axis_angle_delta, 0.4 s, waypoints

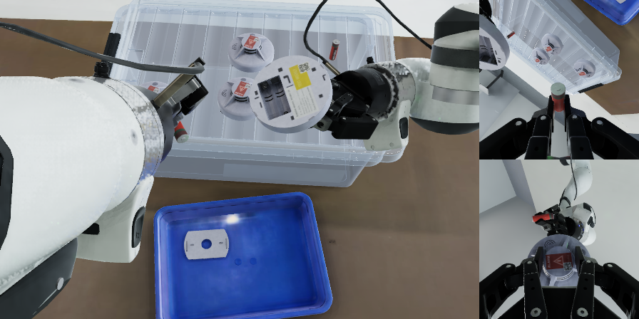R 338 -26 453, -55 71 45, -75 -65 11, 45. L 281 114 505, 65 -6 -76, -47 76 -46, 13. Camera 1 13 910, 50 4 -87, 7 -100 -1

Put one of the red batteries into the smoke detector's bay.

right position: 0.0 0.0 0.0; rotation: -0.45 -0.21 -0.87 0.1; gripper: 0.5
left position: 3.1 -6.6 1.6; rotation: 0.69 -0.57 -0.44 13.9; gripper: 0.0
